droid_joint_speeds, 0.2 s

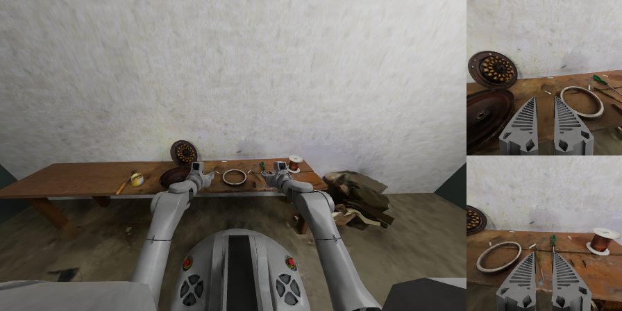R joints -75 -2 -3 -125 1 -54 4, 500 -178 104, 90 11 -42, 12 -99 0, 45. L joints 75 2 4 -125 -1 55 -3, 499 173 105, 90 -11 -42, -12 -99 0, 46. Base. Camera -125 22 594, 86 0 -51, 0 -100 -1

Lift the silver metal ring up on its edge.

[0.01, 0.03, 0.09, 0.00, 0.13, 0.00, 0.11, 0.62, -0.05, -0.06, 0.08, 0.06, 0.05, 0.06, 0.10, 0.62, 0.002, 0.000, 0.00]
